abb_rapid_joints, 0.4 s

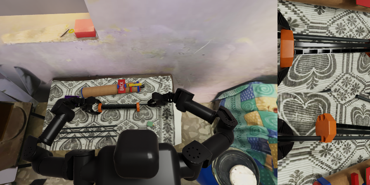R joints -57 -59 80 -110 -32 26 42, 395 -105 31, 2 63 -77, 100 -2 1, 12. L joints -16 70 -30 -104 12 12 -67, 376 279 38, -1 -55 -84, -100 2 0, 68. Camera 72 -13 1153, 35 -1 -94, -4 -100 -1
T_ROB_R: MoveAbsJ [-57.0,-59.1,79.8,-109.7,-32.1,25.8,41.5], vmax, fine, tool0;
T_ROB_R: g_MoveTo 11.5;
T_ROB_L: MoveAbsJ [-15.6,69.6,-30.0,-104.3,12.5,11.9,-67.0], vmax, fine, tool0;
T_ROB_L: g_MoveTo 68.4;

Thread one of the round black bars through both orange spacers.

T_ROB_R: MoveAbsJ [-57.2,-57.8,79.7,-110.2,-32.5,27.1,40.8], vmax, fine, tool0;
T_ROB_R: g_MoveTo 0.0;
T_ROB_L: g_MoveTo 51.7;
